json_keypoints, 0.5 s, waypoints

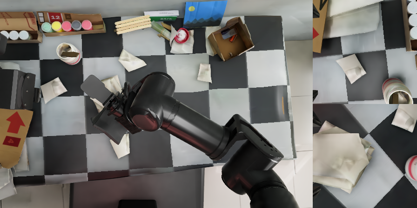R 330 49 40, 21 21 -96, 70 -71 0, 89. L 375 301 135, 0 0 -100, -18 -98 0, 105. Camera 301 -29 872, 1 -7 -100, -10 -99 7
{"right": {"points": [304.6, 24.2, 154.6, 291.6, 88.1, 40.0, 367.9, 10.2, 39.9]}, "left": {"points": [375.0, 301.3, 255.2, 363.5, 240.1, 135.2, 386.4, 362.5, 135.1]}}

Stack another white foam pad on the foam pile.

{"right": {"points": [342.4, 2.5, 170.9, 327.3, 65.2, 56.2, 406.5, -8.7, 56.5]}, "left": {"points": [374.9, 301.2, 255.0, 363.4, 239.9, 135.1, 386.2, 362.4, 135.0]}}
